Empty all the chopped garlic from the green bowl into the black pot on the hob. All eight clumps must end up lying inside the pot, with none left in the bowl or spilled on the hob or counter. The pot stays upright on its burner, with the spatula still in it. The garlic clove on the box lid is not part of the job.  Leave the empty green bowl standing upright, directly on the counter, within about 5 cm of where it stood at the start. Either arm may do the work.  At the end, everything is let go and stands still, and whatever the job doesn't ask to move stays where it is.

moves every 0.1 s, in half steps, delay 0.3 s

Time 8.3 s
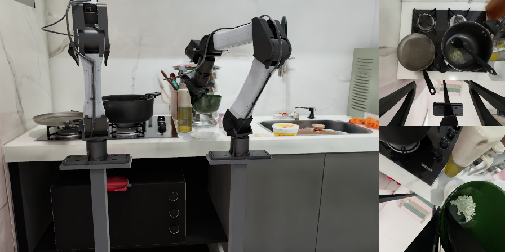C512 R500543553475586544576489564009 L406509552493588546599500515098

R423434508472544515492
R418450512468542519492
R416460514465540525492
R420472512467534525492
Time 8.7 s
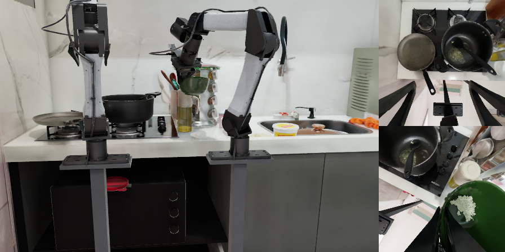C512 R486523556471584546584498555009 L406509552493588546599500515098

R425484507469528527492
R432492501470520523492
R427496505471518525492
R421496510473516528492
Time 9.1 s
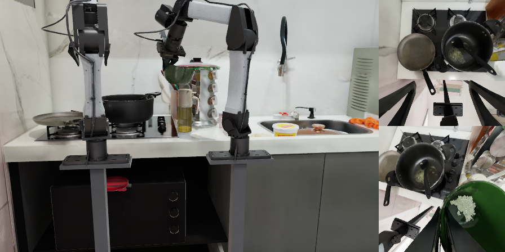C512 R471512562467583544591516538009 L406509552493588546599500515098

R423500510475514528492
R418500514475514530492
R411498521477514534492
R416496520481512534492
